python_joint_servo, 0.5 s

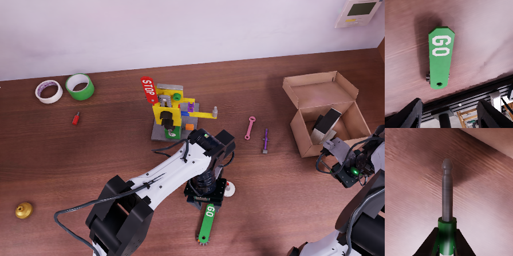R joints -43 100 64 -51 -10 -72, 251 -441 60, 15 8 -98, 49 -87 0, 13. L joints -49 119 94 -79 21 -28, 184 -45 94, -41 -8 -91, -27 -94 20, 46. Camera -1 1 919, 47 -3 -88, -9 -100 -2
right.servo_j([-0.756, 1.746, 1.122, -0.887, -0.166, -1.252])
right.gripper.move(0.013)
left.servo_j([-0.858, 2.079, 1.644, -1.373, 0.363, -0.484])
left.gripper.move(0.046)

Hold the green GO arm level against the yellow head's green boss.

right.servo_j([-0.756, 1.746, 1.122, -0.887, -0.168, -1.252])
right.gripper.move(0.000)
left.servo_j([-0.972, 2.157, 1.695, -1.449, 0.209, -0.549])
left.gripper.move(0.045)
